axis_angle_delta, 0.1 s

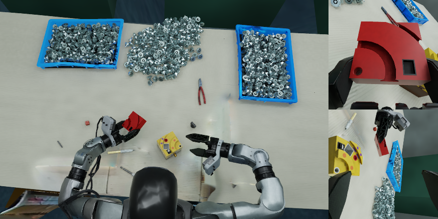R 237 -94 205, 18 93 -33, 36 25 90, 81. L 308 127 101, 61 -73 -29, -53 -66 54, 72. Camera 42 -8 1158, 31 1 -95, 7 -100 1

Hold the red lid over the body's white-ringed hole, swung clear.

right position: -0.8 1.4 1.5; rotation: -0.12 -0.89 0.45 20.2; gripper: 8.2
left position: -3.4 -3.7 3.1; rotation: -0.76 0.05 -0.65 20.5; gripper: 3.2
